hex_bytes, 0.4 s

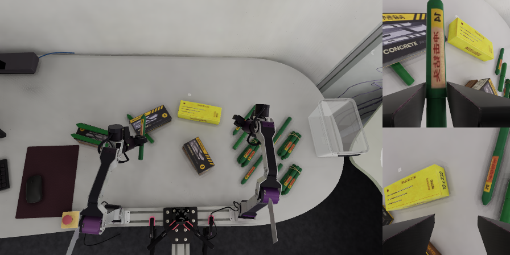R 288 1127 414, -26 89 37, 83 40 -39, 48. L -171 1132 347, 47 73 49, 84 -54 -2, 21. Camera 1301, 5 94 33, 100 -5 0

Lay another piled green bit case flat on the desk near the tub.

6CC6738139327A37A574B709A759456B380973CFFF
